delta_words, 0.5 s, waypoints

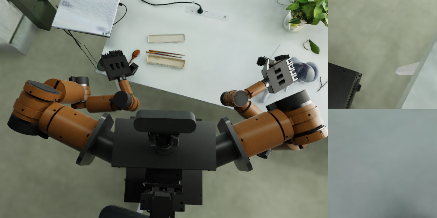R 542 1069 516, -22 77 60, -95 -31 4, 75, tips -95 -69 153, -121 -146 154, -96 -165 151, -38 -91 42, -19 -109 35. L -267 1206 555, -10 99 6, -84 -12 53, 84, tips -96 67 155, -126 153 153, -103 174 151, -37 90 42, -19 109 34. Camera 1248, -1 97 24, 100 1 0

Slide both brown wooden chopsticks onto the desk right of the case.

R left 16 up 53 away 44 tipnear 9 ccw 2 tipleft 15 close 1t500500500i501501500m500501500r500500499l500500500 L right 9 up 37 away 10 tipaway 0 close 1t499501499i501499500m500499500r500500500l500500500
